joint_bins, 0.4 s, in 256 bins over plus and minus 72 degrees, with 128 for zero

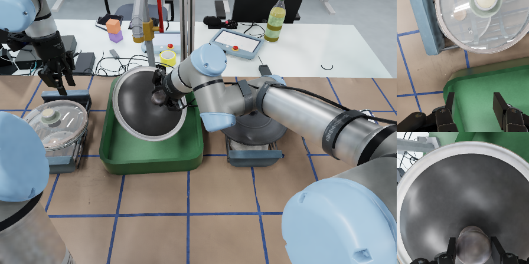R joints 112 -72 95 -149 -74 77, 596 90 274, 41 47 -78, -62 -49 -62, 42. L joints -77 -108 -71 -100 90 -68, 600 370 312, -15 -4 -99, 97 -18 -14, 46. Camera -11 -5 869, 62 -4 -79, -2 -100 3

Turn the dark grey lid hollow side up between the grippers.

134 128 155 67 122 138 7 117 125 147 105 118 83 134
